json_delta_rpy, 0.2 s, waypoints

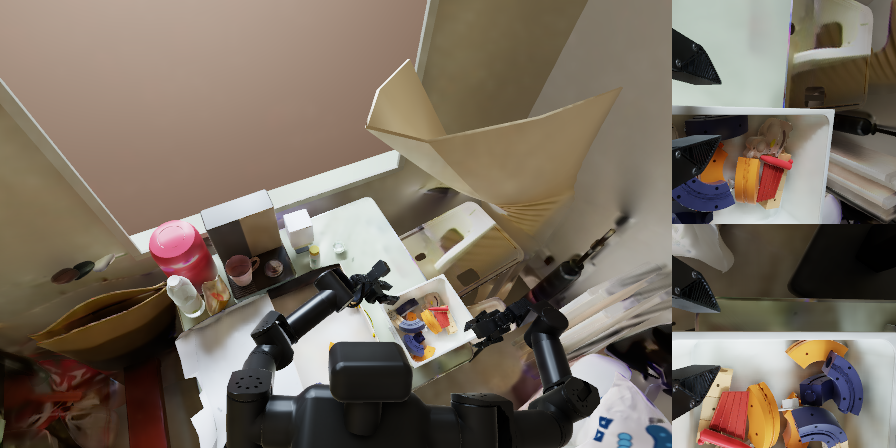R 376 -412 138, -2 29 -96, 87 47 12, 49. L 525 -133 136, 26 -66 -70, -87 -48 12, 47. Camera -106 42 1516, 56 4 -83, 7 -100 0

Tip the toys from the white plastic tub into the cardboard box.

{"right": {"position": {"x": -0.5, "y": 2.9, "z": -12.9}, "rotation": {"roll": 0.4, "pitch": 0.4, "yaw": -0.1}, "grip": 0.41}, "left": {"position": {"x": -0.7, "y": -5.2, "z": -11.3}, "rotation": {"roll": 0.1, "pitch": -0.3, "yaw": -0.1}, "grip": 0.40}}
